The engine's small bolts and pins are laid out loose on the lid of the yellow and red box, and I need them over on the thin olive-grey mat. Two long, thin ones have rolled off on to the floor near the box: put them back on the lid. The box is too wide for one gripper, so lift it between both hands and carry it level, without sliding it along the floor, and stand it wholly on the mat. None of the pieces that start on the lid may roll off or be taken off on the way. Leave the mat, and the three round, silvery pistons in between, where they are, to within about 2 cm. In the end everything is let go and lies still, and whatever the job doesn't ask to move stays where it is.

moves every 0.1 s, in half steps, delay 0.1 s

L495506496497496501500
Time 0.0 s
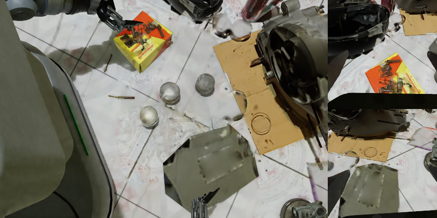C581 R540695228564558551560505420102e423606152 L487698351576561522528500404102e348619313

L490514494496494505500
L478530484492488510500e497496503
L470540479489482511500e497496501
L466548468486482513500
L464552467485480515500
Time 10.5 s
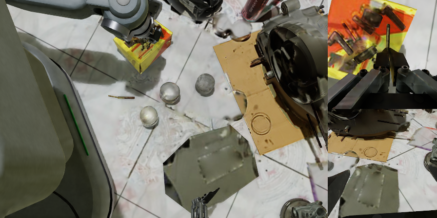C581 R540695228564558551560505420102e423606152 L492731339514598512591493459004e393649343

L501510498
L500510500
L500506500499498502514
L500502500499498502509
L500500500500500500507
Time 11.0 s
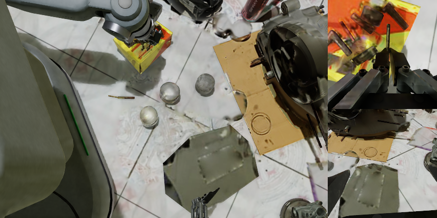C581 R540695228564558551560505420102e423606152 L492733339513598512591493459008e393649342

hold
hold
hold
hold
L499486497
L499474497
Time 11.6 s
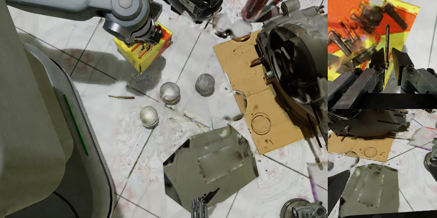C581 R540695228564558551560505420102e423606152 L492733339513598512591493459012e393649342

L494458484
L486452477500504500500
L478460458498516499500
L475470451497524501500
L467484445498528504500
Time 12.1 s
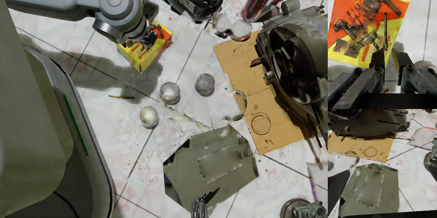C581 R540695228564558551560505420102e423606152 L489724334513598511588493453012e390648343

L469490444497530501500
L466498442497532501500
L467498445497532501500
L468500443497530503508
L468500443499530502508
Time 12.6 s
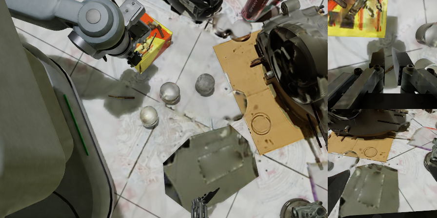C581 R540695228564558551560505420102e423606152 L481723320514599506573494432013e385645346

L469504444499532502510
L466510442497532503506
L471524451497530503509e512490538
L473534456497530503506e521492543
L481548473499532502509
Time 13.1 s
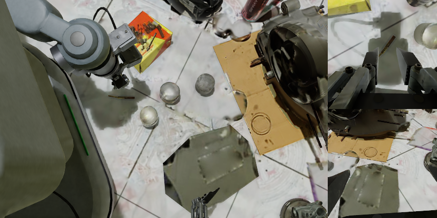C581 R540695228564558551560505420102e423606152 L473726307513599500552493415026e385643351

L487554479499532502506
L490538494501518503500e533496535
L496530500501518503506e542492546
L502532501499526502506
L501524503499520502500
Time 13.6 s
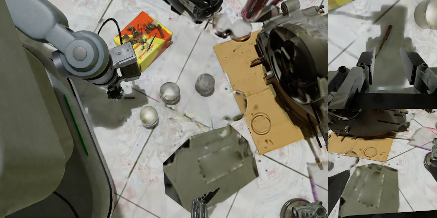C581 R540695228564558551560505420102e423606152 L471735302511599496532493406035e392642359

L500520506502518501500e538490538
L501520503499524502500e550486545
L503516508500518500500
L504514506500514500500
L500516500499516502500e542488529
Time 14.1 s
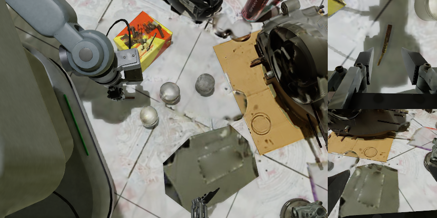C581 R540695228564558551560505420102e423606152 L471740302509599493516492402038e401639367

L503518503499518502500e554486536
L505512509502514501500
L500512506502514501500
L499514502500516500500e542486524
L501512503499514502500e551484528
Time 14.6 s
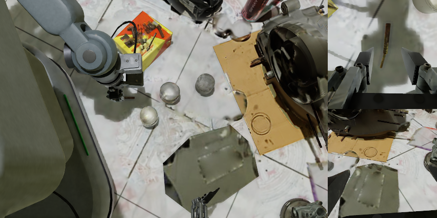C581 R540695228564558551560505420102e423606152 L471743302507599492503491400038e408638372

L505506509502508501500
L503502503
hold
hold
hold
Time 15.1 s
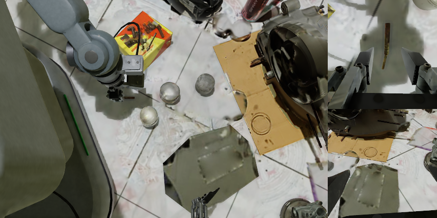C581 R540695228564558551560505420102e423606152 L471744302506599491498491400038e415636375

L501504503
L501506503
L500512500500502500496e528492512
L499516497e536490513
L500520500500504500487
L498522499500504500489
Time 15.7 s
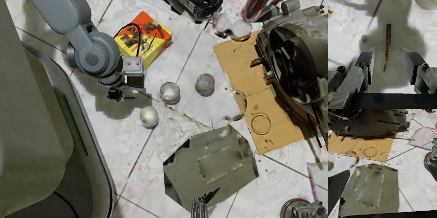C581 R540695228564558551560505420102e423606152 L471747302506599491497492400034e418635376

L500514500500502500493
L500512500500500500491e527492507
L501512498500500500492e534492508
L502508501500502500494
L498508499
